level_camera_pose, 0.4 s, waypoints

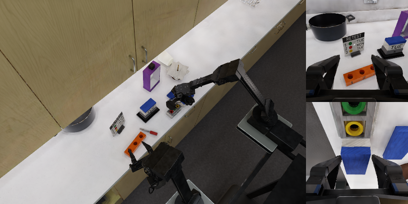R 223 1233 765, 30 91 29, -72 1 69, 62. L -66 1065 386, -50 21 84, 86 -1 52, 65. Camera 1264, 1 86 51, 100 -1 0
R556808441530591529428501569062 L483766346450521584586499552065

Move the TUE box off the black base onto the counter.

R555803441530591529427502569065
